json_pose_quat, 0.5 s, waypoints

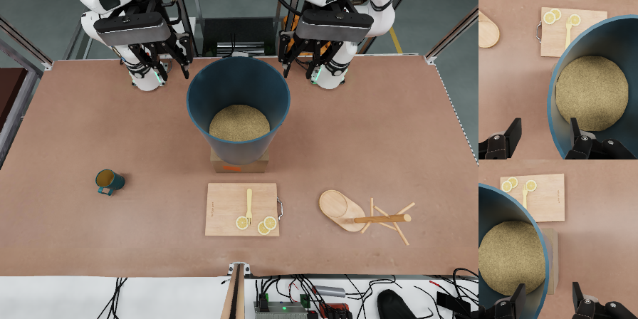R 452 -144 538, 17 10 -98, 0 -100 -10, 55. L 451 169 537, 17 -10 -98, 0 -99 10, 57. Camera 827 30 938, -34 -2 -94, 0 100 -2
{"right": {"position": [0.452, -0.144, 0.538], "rotation": [0.049, -0.995, 0.002, -0.085], "gripper": 0.055}, "left": {"position": [0.451, 0.169, 0.537], "rotation": [0.051, 0.995, 0.005, 0.085], "gripper": 0.057}}

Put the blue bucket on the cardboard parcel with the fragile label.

{"done": true}
